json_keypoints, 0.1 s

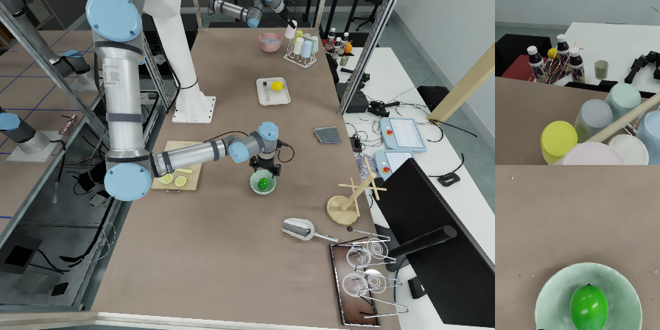R 480 -592 119, 0 0 -100, 93 -36 0, 88. L 677 648 265, 63 28 -72, 29 -95 -11, 64. Camera 448 -1142 1009, -5 56 -83, 100 5 -3
{"right": {"points": [479.6, -591.6, 239.0, 429.5, -572.6, 119.0, 530.1, -610.9, 119.1]}, "left": {"points": [600.8, 614.9, 352.1, 688.9, 607.9, 260.6, 664.6, 688.1, 269.9]}}

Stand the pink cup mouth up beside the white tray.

{"right": {"points": [479.5, -591.4, 239.2, 429.5, -572.4, 119.1, 530.1, -610.6, 119.4]}, "left": {"points": [616.2, 616.1, 392.4, 675.7, 621.8, 286.0, 665.4, 663.9, 291.5]}}
